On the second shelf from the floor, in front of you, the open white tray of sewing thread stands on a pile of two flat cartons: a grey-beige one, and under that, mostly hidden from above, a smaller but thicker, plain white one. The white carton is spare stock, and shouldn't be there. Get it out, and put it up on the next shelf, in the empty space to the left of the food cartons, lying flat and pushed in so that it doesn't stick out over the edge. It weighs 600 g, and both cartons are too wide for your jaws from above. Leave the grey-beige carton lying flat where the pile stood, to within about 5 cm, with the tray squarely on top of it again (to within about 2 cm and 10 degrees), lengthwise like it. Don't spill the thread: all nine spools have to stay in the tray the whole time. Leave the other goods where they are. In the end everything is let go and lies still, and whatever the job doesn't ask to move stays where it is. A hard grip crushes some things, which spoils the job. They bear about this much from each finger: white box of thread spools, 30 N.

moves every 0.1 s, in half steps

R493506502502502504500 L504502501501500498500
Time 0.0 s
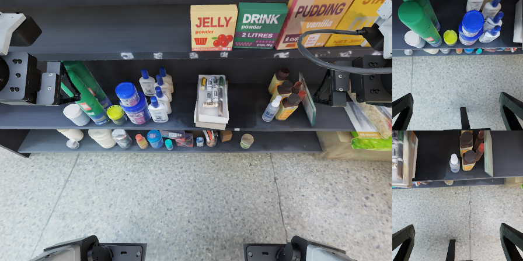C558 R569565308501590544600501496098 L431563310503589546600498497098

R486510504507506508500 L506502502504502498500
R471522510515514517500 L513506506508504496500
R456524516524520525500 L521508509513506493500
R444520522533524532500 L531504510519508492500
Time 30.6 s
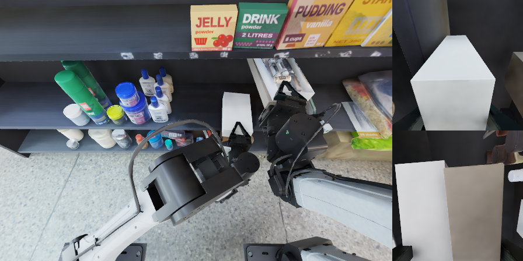C558 R556587336523497597492600505060 L536631336511503599504400503045

R500496500 L500448503509496486490
R501496498 L504456501510498485490
R501496498 L506460502508500483490
L507468501507502485490
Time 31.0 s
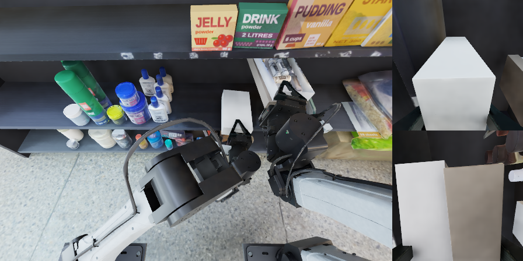C558 R556587336523497597492600505060 L535628336508502600504400502044

L508474499506502487490
R501496498 L507478501506502487490
R501496498 L507482501506502489490
R501496498 L506488502503502493490
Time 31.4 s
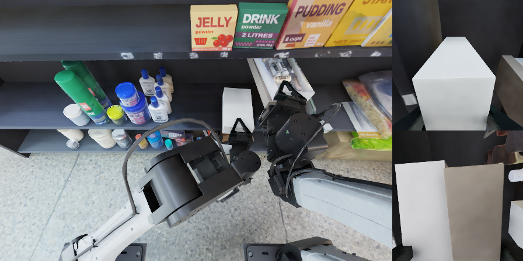C558 R556587336523497597492600505060 L535625336509499600500400499044

L506494502
L506498502
L506500502
L503500503
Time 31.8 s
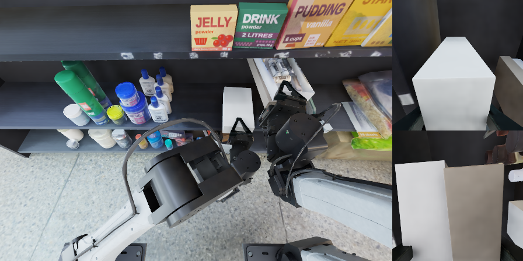C558 R556587336523497597492600505060 L536624336509499600499400499044

hold
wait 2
L489498494
L477494487
L453484472497500500490
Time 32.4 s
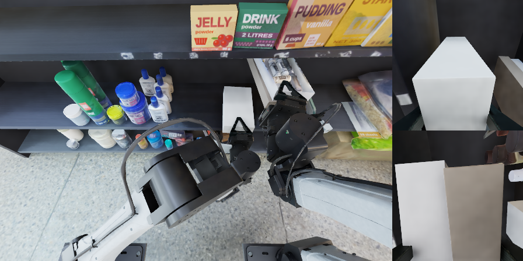C558 R556587336523497597492600505060 L534624336509499600499400499044

L432478457496500502490
L432476457
L431474455
L432476450499498502490
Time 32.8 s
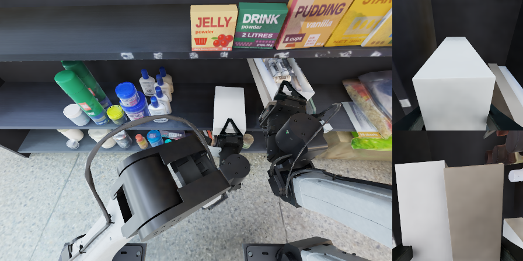C558 R556587336523497597492600505060 L525618330509500600500400500044

L426480445
L427472441
L428464439
L427458438503496493490
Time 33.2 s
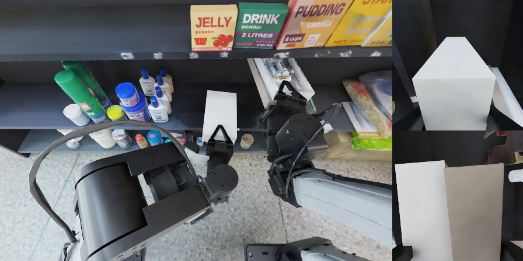C558 R556587336523497597492600505060 L516613321511502599504400502044

L442466453505496491490
L441466455506496492490
L438466450505496494490
L427460438505496494490
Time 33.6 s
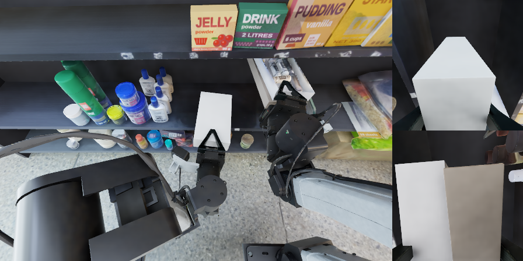C558 R556587336523497597492600505060 L510608313512502599503400501044

L439462451506494492490
L441460455505494494490
L438462455503494500490
L429462445502494504490
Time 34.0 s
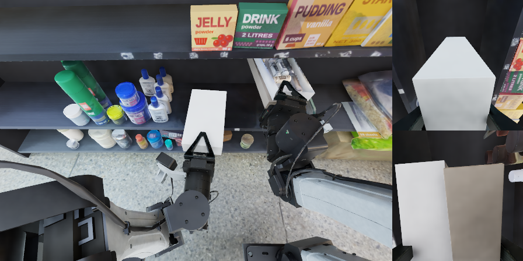C558 R556587336523497597492600505060 L503596306512496599492400497044

L442480461500494510490
L447496467495494522490
L453506469492496535490
L452502461490498541490
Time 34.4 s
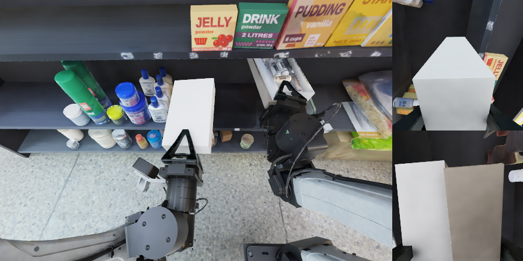C558 R556587336523497597492600505060 L494583299508491599480402493044

L466514469490500541490
R498498499 L472518477489500548490
L477524484487500557490
L478512482488502560490
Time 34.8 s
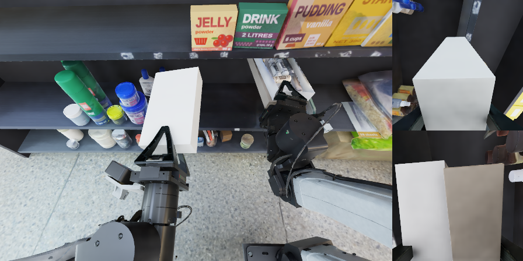C558 R556587336523497597492600505060 L485573295506491599476403493044

L492518488489504555490
R487500500 L501506496490502554490
R477502500 L507496501492504555490
R472504500 L504478501491504552490
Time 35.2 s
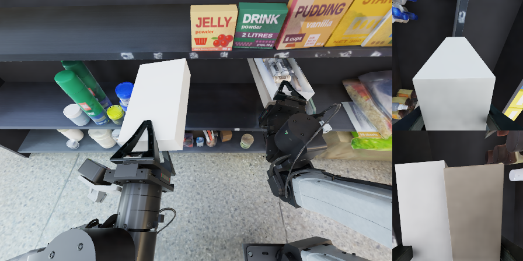C558 R555586336524496597492599506060 L480565293504493600479402494044

R473504501 L507486501492506548490
R462512503498502499500 L509482505492504548490
R451520504497506497500 L509486508491504552490
R435528504495506496500 L507476511491504552490
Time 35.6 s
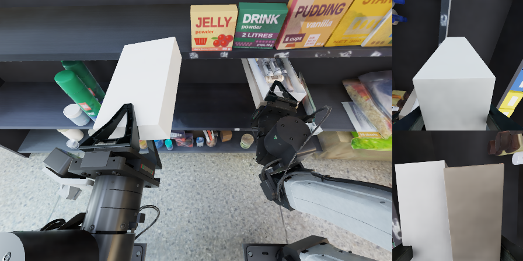C558 R548586335523495597491599508060 L476554293504493600479402494044

R450526508494506495500 L510488510492504548490
R446522510495508496500 L509492528492504545490
R440518511497512497500 L513500544491506546490
R438520509497514497500 L515502551489506548490
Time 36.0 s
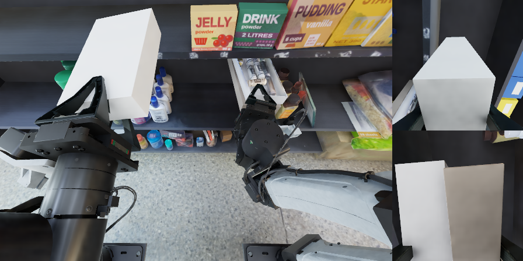C558 R538588335524495597491599507060 L468545296497492600483402492044

R434536508495510496500 L521510566487510541490
R439550505492510494500 L531524579485514537490
R444562506491512492500 L531532595484514533490
R463554504489512491500 L548542575483518530490
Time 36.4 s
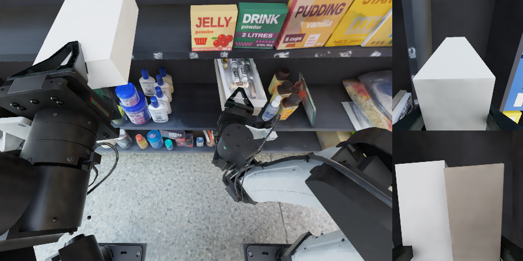C558 R527592335526494596491599509060 L462540306491491599490401490044

R462562503488512493500 L554544577484522523490
R456572503488510493500 L551544583485522519490
R446586503488510493500 L535532590487516513490
R440600501485508490500 L527526597491512508490
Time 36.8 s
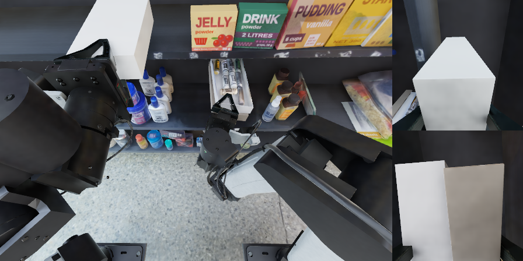C558 R520600336531497595492600506060 L465547318496499600499400499044

R446598497488508493500 L531516595496512502490
R457580496494508498500 L530506586501514498490
R470580496497510503500 L528502580504512495490
R478580495499510507500 L522494572508510493490
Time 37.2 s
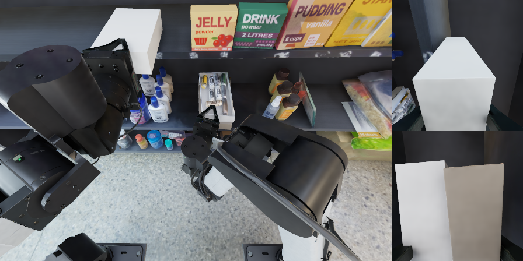C558 R512612336532501595497600500060 L466553329499505600503400505044

R487568494501508508500 L517482558510506490490
R492566494502508507500 L515490548511504493490
R496558492502506507500 L513496538509504495490
R498552493504506508500 L511498534508502496490
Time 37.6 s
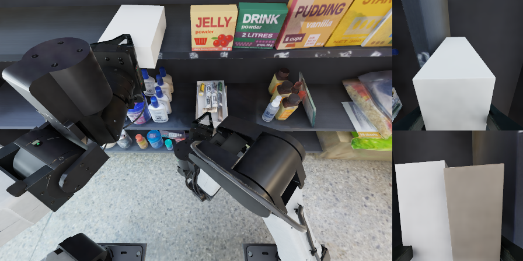C558 R510621337533504594498600497060 L467554333501504600501400504044

R502546491504506508500 L509506533507502495490
R502540491504506508500 L509514533505500497490
R503536493504506508500 L508516532
R505534491504506508500 L507518529
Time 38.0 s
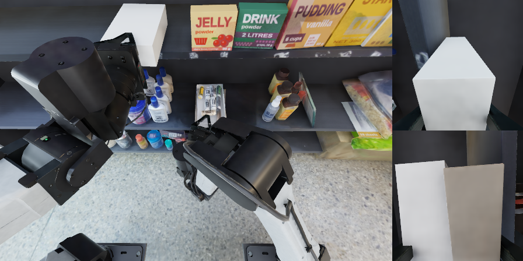C558 R509625337534504594497600496060 L467554335501503600501400503044

R506536489502506507500 L505518525
R506540489502504504500 L504520524
R507540488 L505522522
R507540488499504502500 L505524522
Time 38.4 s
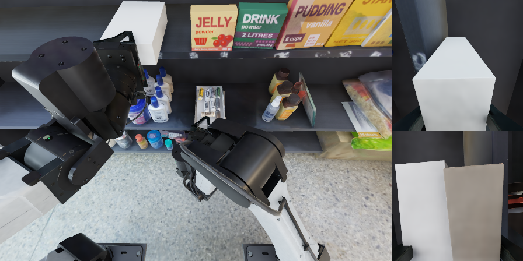C558 R509627337534505594496600496060 L467554335501501600500400501044

R507534488 L507526523
R506528489 L505526522
R506528489 L505526522
R507530488 L505522517
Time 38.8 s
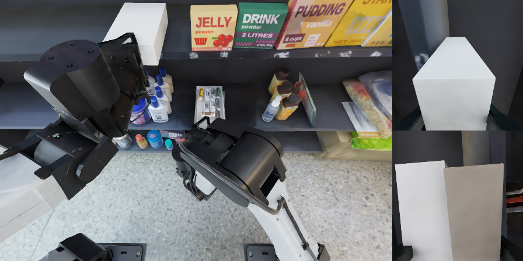C558 R509627338534505594495600497060 L468555337501501600499400501044

R507530488 L504514511
R509530486 L503510505
R509524489 L503510503
R508520491 L502508501
